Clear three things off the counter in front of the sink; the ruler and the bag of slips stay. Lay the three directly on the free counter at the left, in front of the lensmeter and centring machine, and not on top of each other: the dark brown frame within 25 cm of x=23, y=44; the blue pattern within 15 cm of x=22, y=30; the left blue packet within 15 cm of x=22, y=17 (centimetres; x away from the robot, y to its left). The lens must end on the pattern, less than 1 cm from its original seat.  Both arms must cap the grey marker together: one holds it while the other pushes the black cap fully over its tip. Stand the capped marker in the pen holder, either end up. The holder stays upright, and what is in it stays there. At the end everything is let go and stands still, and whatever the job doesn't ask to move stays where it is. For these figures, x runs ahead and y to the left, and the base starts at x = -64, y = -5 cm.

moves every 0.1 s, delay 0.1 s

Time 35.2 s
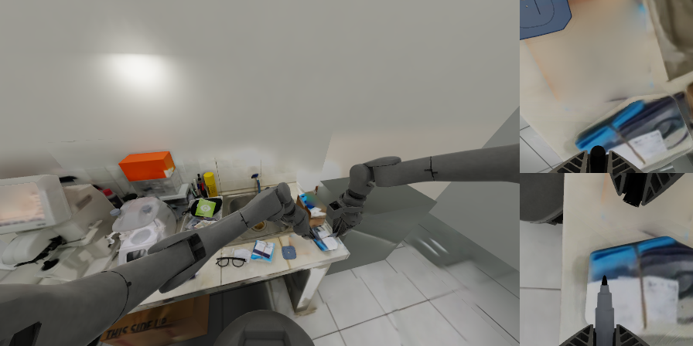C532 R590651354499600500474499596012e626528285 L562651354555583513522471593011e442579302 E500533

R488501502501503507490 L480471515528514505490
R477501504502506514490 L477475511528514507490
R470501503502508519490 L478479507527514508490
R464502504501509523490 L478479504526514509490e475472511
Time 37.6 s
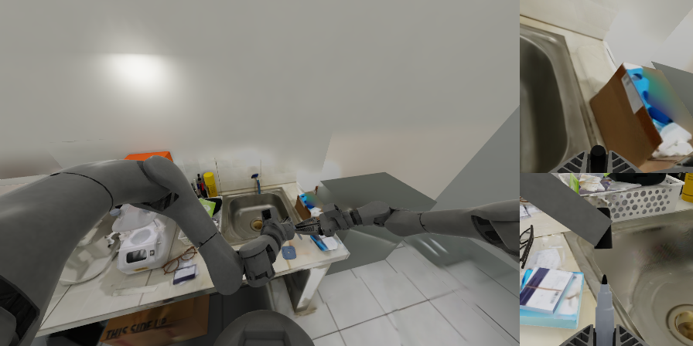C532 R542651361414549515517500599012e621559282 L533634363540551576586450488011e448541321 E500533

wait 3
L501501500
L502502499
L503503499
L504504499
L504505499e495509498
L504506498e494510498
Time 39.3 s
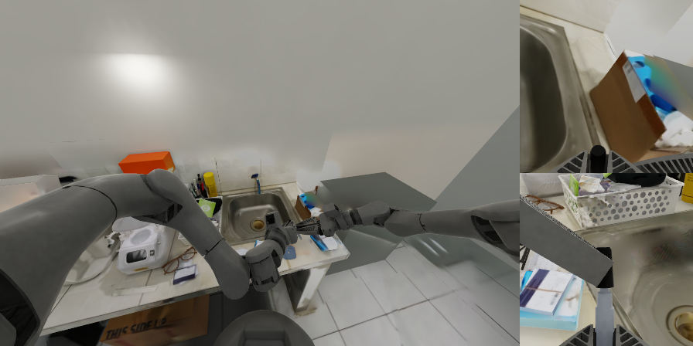C532 R542650361414549515517500599012e621559282 L537639362540552576586450488011e448549319 E500533

L504505499
L504505499
L504505499
L504505499
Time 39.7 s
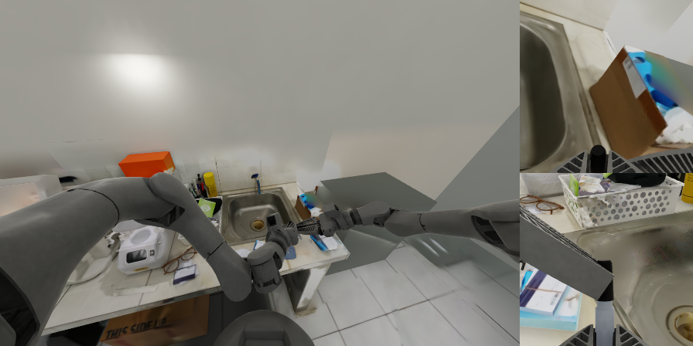C532 R542650361414549515517500599012e621559282 L538641362540551576586450488011e448551318 E500533

L505506499e497509497
L505506498e497509497
L504506498
R498498499 L504507497
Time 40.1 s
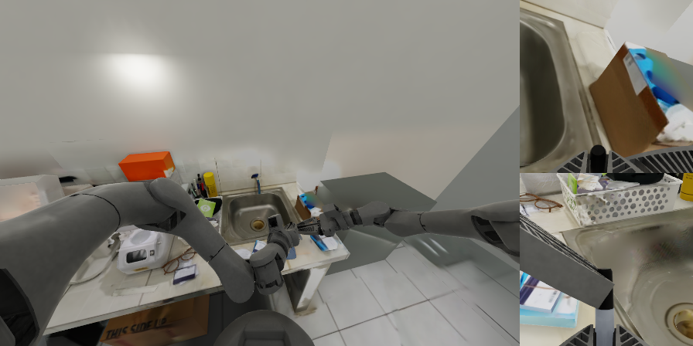C532 R543651362414549515518501598012e621559282 L539643362540551576586450489011e448553318 E500533

R498498499 L500500500500500500490
R497496499 L500500500
R497496499 L500500499
R497497499 L499499499
R497496499 L499499498
R497497499 L499498498
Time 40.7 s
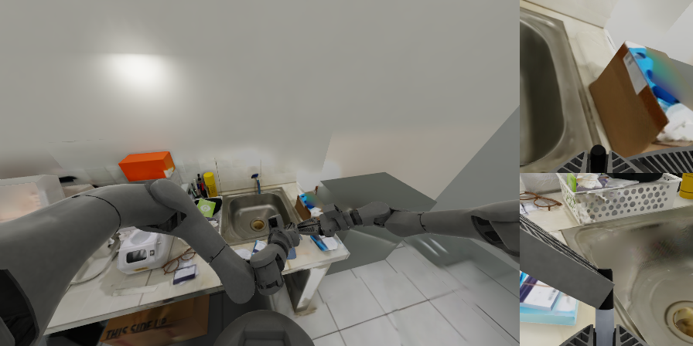C532 R543651361414550515518501598012e621559282 L539643362540551576586450489011e448554317 E500533

R498497499 L499499498
R498497500 L499497499
R498498500 L498496500
R499498500 L497495500
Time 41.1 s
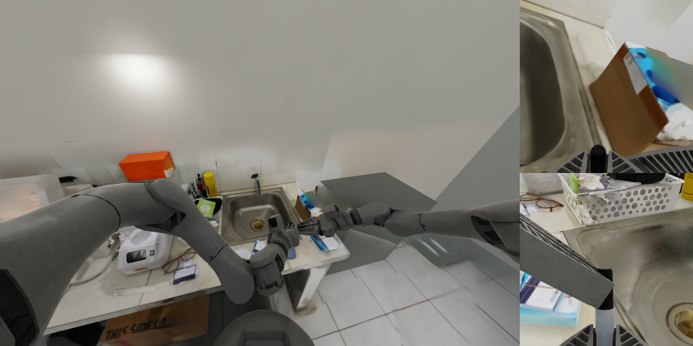C532 R542651361414549515517500599012e621559282 L539643362540551576586450489011e448553318 E500533

L497495500
L499496500
L500497501
R501501500 L500498501
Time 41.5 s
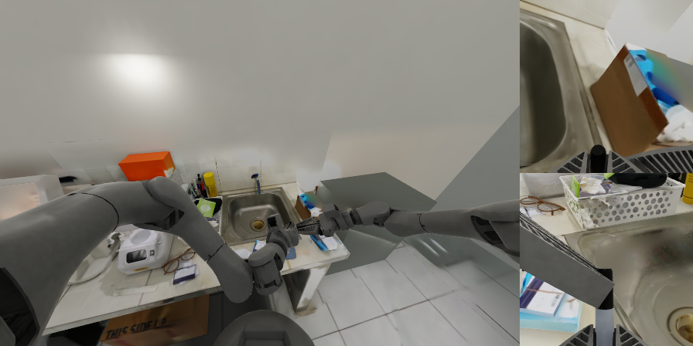C532 R542650361414548515517500599012e621559282 L538642362540551576586450489011e447552318 E500533

R501501500
R501501501 L500498501
R501501501 L500498501
hold
hold
R501501500500500499524
R501502500500500499524
R501502500500500499520
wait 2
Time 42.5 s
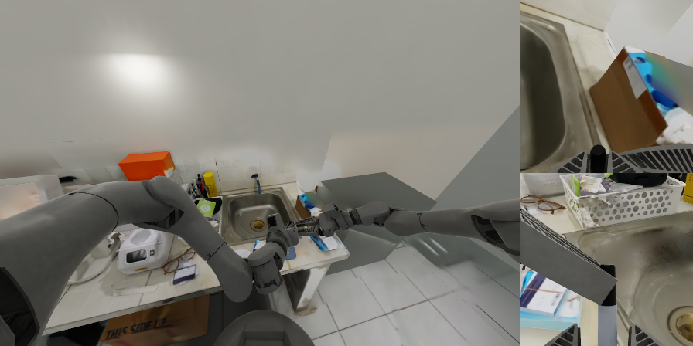C532 R542650361414549514517500599034e621558281 L538641362540551576586450489011e447552318 E500533

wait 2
R513497498
R525494496
R536493495
R541494496
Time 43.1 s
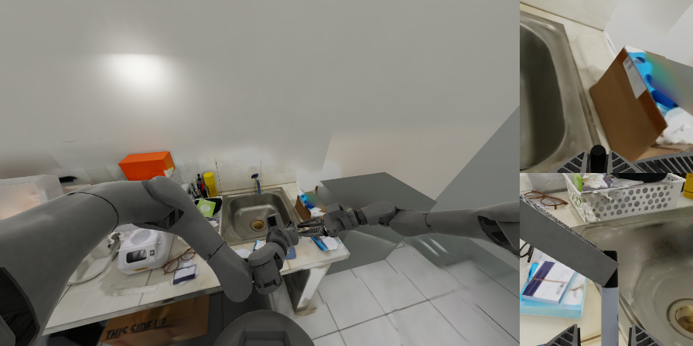C532 R550649359414550514516500599034e622558280 L538641362540551576586450489011e447552318 E500533

R534497496
R526500496
R513500498 L494496505499499501490
R504500499 L488491511e484489503
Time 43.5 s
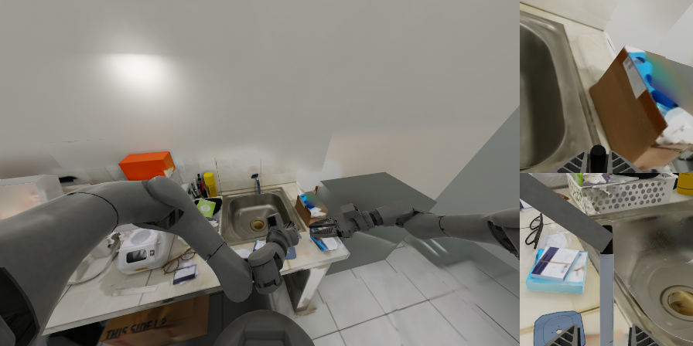C532 R560649358415550514517500599034e623559278 L538641362540551576586450489011e446551318 E500533

R498498500 L477482522498498504490e475475505
R498498501 L469478529497497505490
R498498501 L463469537498496506490
R498498501 L457466542497496507490
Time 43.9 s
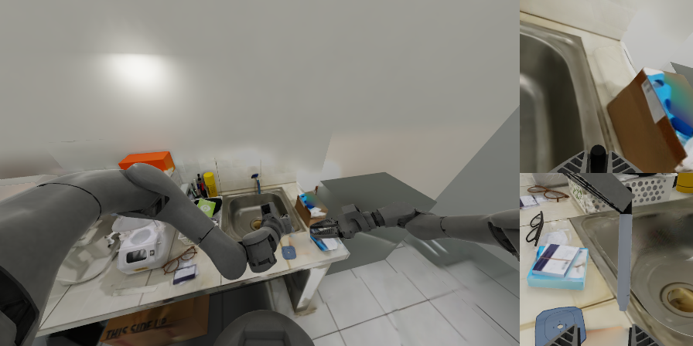C532 R561649358415550514517500599034e623560278 L526634372533557575589455495011e436539319 E500533

R498499500 L456462544497496507490
L454461545498495507490e471442492
L452463543498495507490e475445489
L452461542498495507490
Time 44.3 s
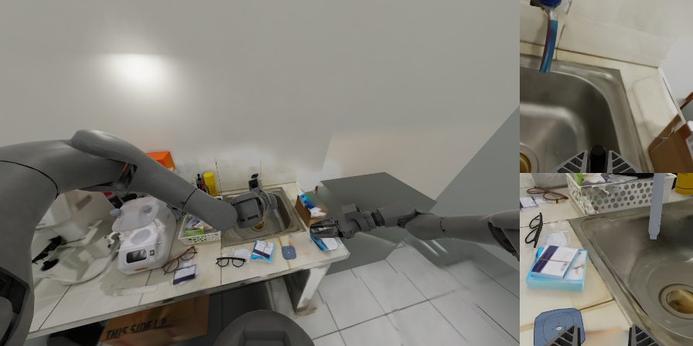C532 R561649358414550515517500599034e623560278 L508621388522564573593464504011e424520317 E500533

L448465538497495507490
L443469535497495507490
L438474530497494508490
L435476526498493508490e484470481
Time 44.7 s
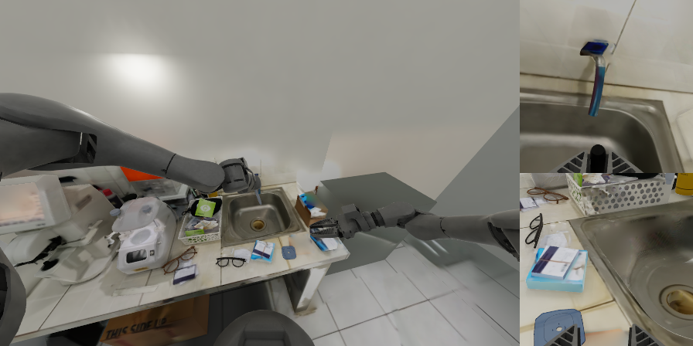C532 R561649358414549515517500599034e623560278 L490612398512569571596473511011e415506311 E500533

L431483518497493509490e484475481
L432483515498494508490
L430490508497493508490
L428495504497493508490
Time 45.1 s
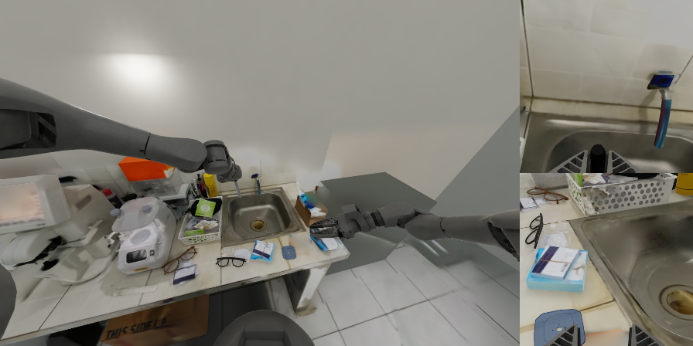C532 R561649358414549515517500599034e623560278 L464606404497573568597485520011e409498304 E500533

L436496502497494508490
L442495502498494507490e492489487
L454495503499496505490e497489491
L465493504500497504490
